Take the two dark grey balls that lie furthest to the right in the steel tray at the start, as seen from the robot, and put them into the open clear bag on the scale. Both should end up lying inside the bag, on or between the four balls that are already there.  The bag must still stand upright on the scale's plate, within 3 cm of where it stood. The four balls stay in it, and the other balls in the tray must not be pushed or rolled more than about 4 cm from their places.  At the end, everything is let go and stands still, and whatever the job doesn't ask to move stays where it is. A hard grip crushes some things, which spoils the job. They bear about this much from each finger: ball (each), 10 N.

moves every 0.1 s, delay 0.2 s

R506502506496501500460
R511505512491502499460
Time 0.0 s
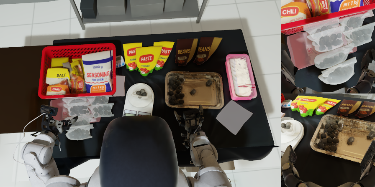C571 R557766329479527594597496522121e592743193 L407764317516557580598497483120e426752196

R520503524486503498460
R526504531482504499467
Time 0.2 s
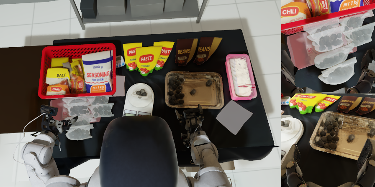C571 R559769330481535592598497521089e593745196 L407764317516557580598497483120e426752196

R531501537482505498479
R532503538481505498491
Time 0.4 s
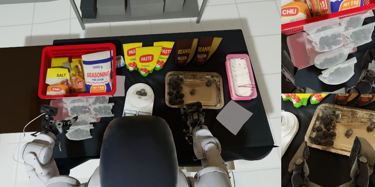C571 R563772336483549586598500519064e595749205 L407764317516557580598497483120e426752196

R532502538480505498500
R532503538480506498500
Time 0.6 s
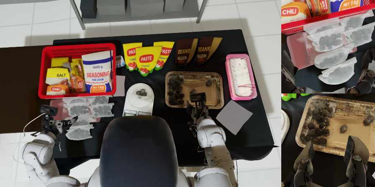C571 R570775342487562577599502516056e598753218 L407764317516557580598497483120e426752196

R530504539480505498500
R529507538479505498500
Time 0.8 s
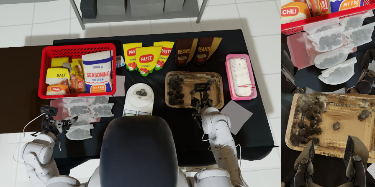C571 R576777349491574566599503511056e601754233 L407764317516557580598497483120e426752196

R530509537479505498500e514473570
R529512535479505498500e510467566
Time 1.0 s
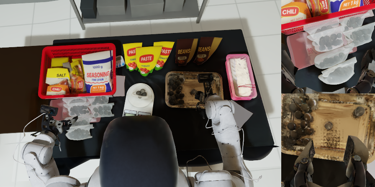C571 R582780355494585553600503507056e604751248 L407764317516557580598497483120e426752196

R532516533479506497500
R527518532478505498500
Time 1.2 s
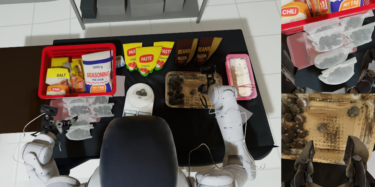C571 R588784362496592539600502504056e605745261 L407764317516557580598497483120e426752196

R521520527481504499500e487459559
R524519524484504497500
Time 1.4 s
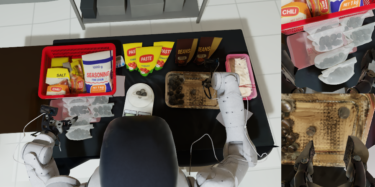C571 R593789367497597523600503500056e604738274 L407764317516557580598497483120e426752196

R515518518491503499500
R507514514
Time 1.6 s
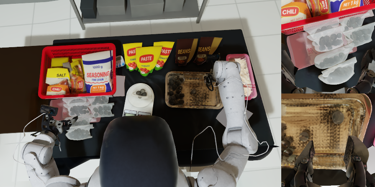C571 R599794372501599511600500498056e600732284 L407764317516557580598497483120e426752196

R505508507
R501503502
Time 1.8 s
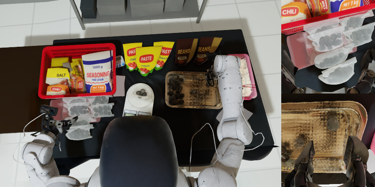C571 R600797375500600509600500496056e596729289 L407764317516557580598497483120e426752196

hold
hold
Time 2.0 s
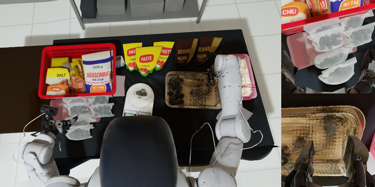C571 R600798375500600509600500496056e595728290 L407764317516557580598497483120e426752196

hold
R500506502500499500495
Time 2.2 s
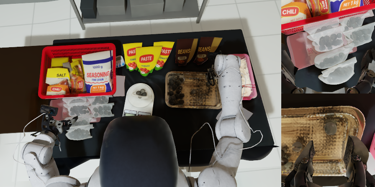C571 R600798375500600509600500496056e594728290 L407764317516557580598497483120e426752196

R501513502500500500495
R501520501500500500492
R501523501500500500492
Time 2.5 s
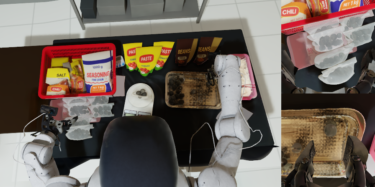C571 R601800376500600509600500496052e593728291 L407764317516557580598497483120e426752196

R500521499499500500492
R500517499499500500492
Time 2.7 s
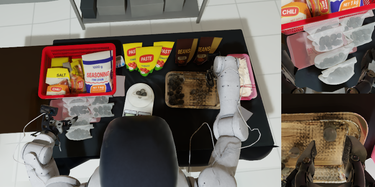C571 R601805376500600510600500496046e592728292 L407764317516557580598497483120e426752196

R500513500500500500492
R500510500500500500492
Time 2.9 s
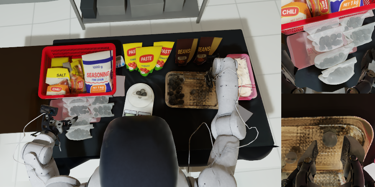C571 R601808376500600509600500497040e590728293 L407764317516557580598497483120e426752196

R500505500500500500492
R500501500500501500492
